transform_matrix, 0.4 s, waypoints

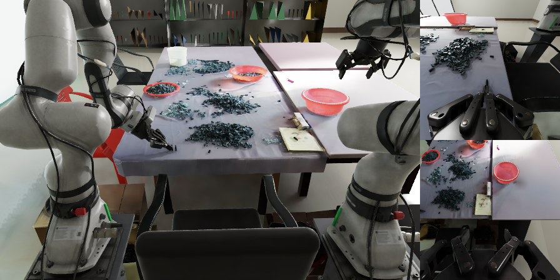R 346 -439 369, 43 3 -90, 5 -100 -1, 89. L 475 217 18, 4 -77 -63, -100 -5 0, 5. Camera -621 18 680, 87 2 -50, 2 -100 0
right matrix: 0.902 0.046 0.429 0.346 0.037 -0.999 0.028 -0.439 0.430 -0.010 -0.903 0.369; gripper: 0.089
left matrix: 0.036 -0.999 0.039 0.475 -0.634 -0.053 -0.772 0.217 0.773 0.003 -0.635 0.018; gripper: 0.005

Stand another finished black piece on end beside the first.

right matrix: 0.925 0.029 0.378 0.352 0.025 -1.000 0.015 -0.437 0.379 -0.004 -0.926 0.363; gripper: 0.084
left matrix: 0.035 -0.999 0.039 0.473 -0.634 -0.052 -0.772 0.217 0.773 0.002 -0.635 0.019; gripper: 0.032
